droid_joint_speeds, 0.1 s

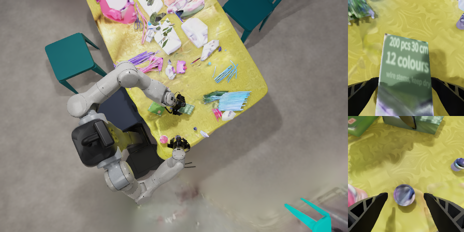R joints -95 -56 92 -116 -28 45 82, 352 -196 51, 26 43 -87, 86 -50 0, 61. L joints 164 85 -119 -84 -131 6 6, 494 -11 23, 35 -36 -87, -70 -71 1, 82. Camera 324 -162 1429, 6 9 -99, 87 -49 1

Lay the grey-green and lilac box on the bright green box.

[0.00, 0.00, 0.00, 0.00, 0.00, 0.00, 0.00, 0.25, -0.08, 0.18, 0.19, -0.02, -0.14, -0.12, -0.04, 0.26]
